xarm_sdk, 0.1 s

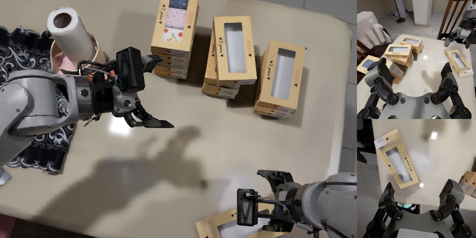R 272 -175 129, -3 35 -94, 99 17 4, 120. L 422 78 288, 39 -87 -30, -92 -38 -8, 120. Camera 227 14 884, 24 5 -97, 22 -98 0
right.set_servo_cartesian([271.7, -174.6, 129.2, 177.8, -20.4, 100.5])
right.set_gripper_position(843)
left.set_servo_cartesian([422.4, 77.9, 287.8, -165.4, -72.2, -81.4])
left.set_gripper_position(845)

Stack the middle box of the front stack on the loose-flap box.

right.set_servo_cartesian([245.7, -171.0, 119.9, 178.3, -21.0, 108.7])
right.set_gripper_position(850)
left.set_servo_cartesian([422.4, 77.8, 288.0, -165.4, -72.2, -81.5])
left.set_gripper_position(849)
